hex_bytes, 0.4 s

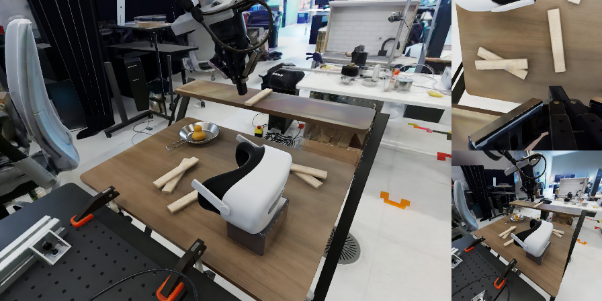R 31 188 544, 23 97 -10, -83 25 51, 0. Camera 404, -2 55 84, 100 4 0

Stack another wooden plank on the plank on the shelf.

8037FF80F800800800FFE
